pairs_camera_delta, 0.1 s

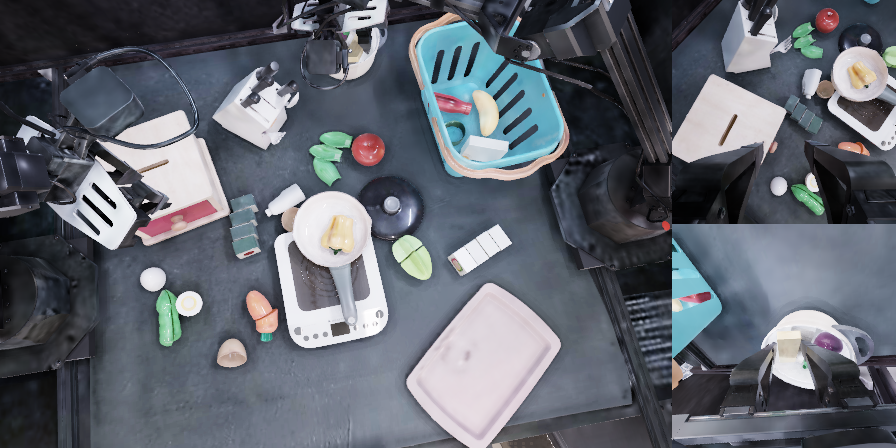R 35 -305 754, 31 22 92, -94 -9 34, 31. L -218 -41 495, 30 -7 95, 75 64 -18, 37. Camera 702, 1 -25 -97

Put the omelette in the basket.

R: position x=-1 y=-2 z=-4 rotation rx=+0.4 ry=-0.4 rz=+0.6 grip=-12 | L: position x=+0 y=+0 z=+0 rotation rx=+0.1 ry=-0.1 rz=-0.1 grip=-2
